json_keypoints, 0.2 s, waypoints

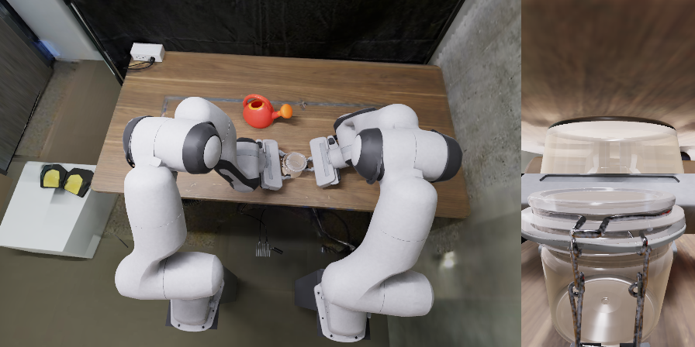R 458 -125 13, -13 87 -47, 99 15 0, 9. L 444 -45 37, 13 -90 -41, 99 14 -1, 75. Camera -35 25 1100, 38 2 -92, 6 -100 0
{"right": {"points": [474.3, -229.6, 69.1, 443.9, -126.8, 13.2, 472.9, -122.4, 13.3]}, "left": {"points": [429.2, 63.1, 86.5, 491.1, -38.6, 36.8, 397.2, -51.8, 37.4]}}

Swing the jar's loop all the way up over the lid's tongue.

{"right": {"points": [469.9, -228.3, 71.9, 438.1, -126.1, 15.3, 469.4, -121.4, 15.1]}, "left": {"points": [426.3, 71.2, 77.3, 486.5, -29.9, 26.2, 396.8, -42.9, 26.7]}}
